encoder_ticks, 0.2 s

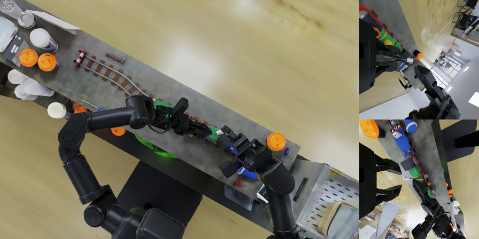R joints -115 -41 99 -84 -18 -28 66, 519 -46 254, 17 46 -87, 27 83 49, 39. L joints 69 123 69 -107 126 25 -15, 486 7 200, 24 -90 -36, -67 -43 61, 7. Camera 389 102 1438, 6 4 -100, 52 -85 0
737,1585,3172,1087,1847,1730,2801,39,2835,3443,2832,832,3478,2332,1878,7

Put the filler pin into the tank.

738,1585,3172,1088,1849,1730,2803,38,2835,3443,2834,835,3479,2329,1876,0
